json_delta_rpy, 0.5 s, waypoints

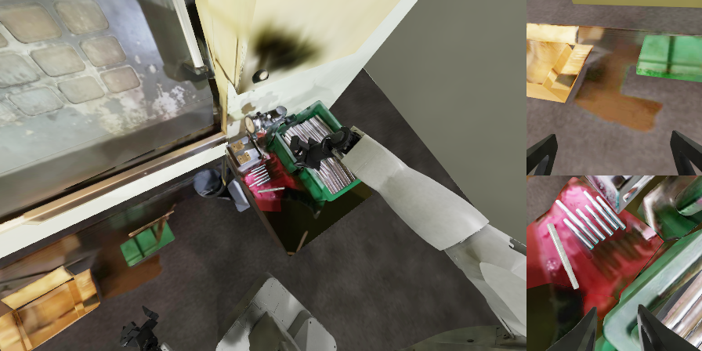R 570 -589 166, 31 19 -93, 51 -86 -1, 32. L 606 300 -295, 80 11 -59, 2 -99 -16, 89. Base. Head -50 31. Camera 574 -214 788, 7 -35 -93, -72 -66 20

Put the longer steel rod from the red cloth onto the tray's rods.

{"right": {"position": {"x": -11.9, "y": 108.0, "z": -24.5}, "rotation": {"roll": -2.2, "pitch": 2.4, "yaw": 22.7}}, "base": {"forward": -0.1, "left": 0.0, "turn_left": 0.0}}
